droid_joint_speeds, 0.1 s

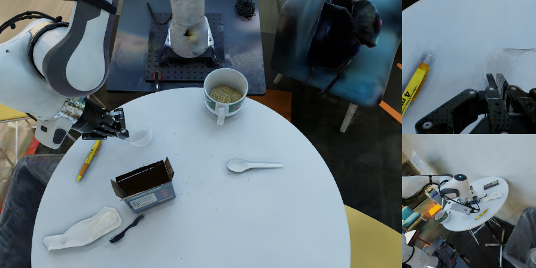R joints -8 12 -21 -118 25 109 -58, 472 -163 47, -12 42 -90, -24 87 44, 8. Camera 814 39 725, -45 0 -89, 0 100 0

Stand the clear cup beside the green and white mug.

[0.00, 0.00, 0.00, 0.00, 0.00, 0.00, 0.00, 0.91]
